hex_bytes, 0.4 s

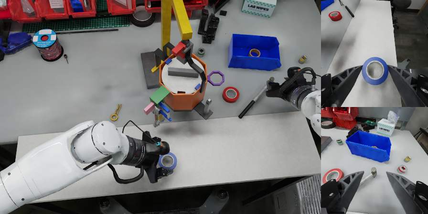R 395 807 496, -8 67 74, 98 -6 16, 51. L 23 855 230, 58 81 10, 18 0 -98, 58. Camera 899, 0 90 44, 100 0 0

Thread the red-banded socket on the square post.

881A098DC6DF8839455179B68289527FA827812C71
